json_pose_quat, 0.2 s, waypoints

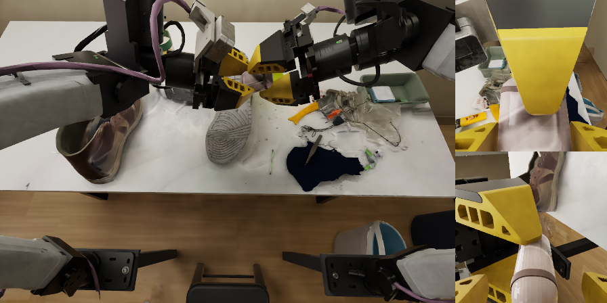R 314 -47 246, -3 91 -42, -1 -42 -91, 60. L 317 -23 243, 2 -98 -22, -100 -3 2, 45. Camera 57 2 542, 39 1 -92, 2 -100 -1
{"right": {"position": [0.314, -0.047, 0.246], "rotation": [0.540, -0.841, -0.002, 0.015], "gripper": 0.060}, "left": {"position": [0.317, -0.023, 0.243], "rotation": [0.442, 0.564, -0.540, 0.443], "gripper": 0.045}}

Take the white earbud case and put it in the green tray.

{"right": {"rotation": [0.540, -0.842, -0.001, 0.014], "gripper": 0.059}, "left": {"gripper": 0.041}}
